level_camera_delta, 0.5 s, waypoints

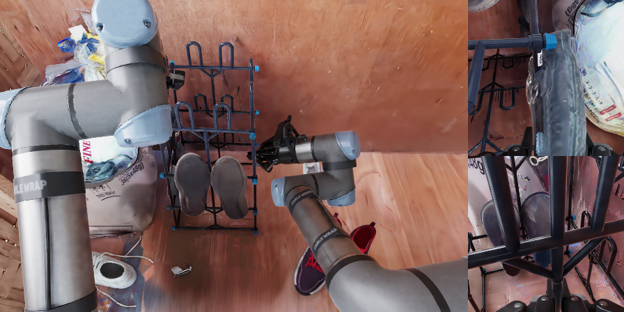R 58 790 542, -79 55 26, 32 1 95, 9. L -178 468 513, -14 84 53, -98 -18 2, 48. Camera 1065, 0 83 56, 100 0 0

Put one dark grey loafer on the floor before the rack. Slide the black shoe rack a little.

R500500500500500500491 L498399500501500499459
